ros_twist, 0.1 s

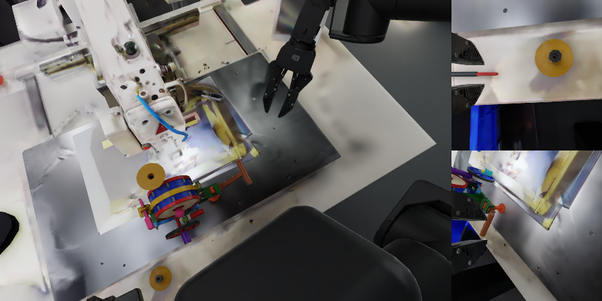R 370 -257 231, -30 43 -85, -81 -59 -2, 27. L 154 316 32, 0 0 -100, -100 6 0, 28. Camera 137 14 757, 35 -19 -92, -47 -88 0

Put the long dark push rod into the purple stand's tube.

right_twist: {linear: {x: 0.000, y: 0.000, z: 0.000}, angular: {x: 0.00, y: 0.00, z: 0.00}}
right_gripper: {position: 0.028}
left_twist: {linear: {x: 0.000, y: -0.006, z: -0.079}, angular: {x: -0.01, y: -0.02, z: 0.00}}
left_gripper: {position: 0.024}
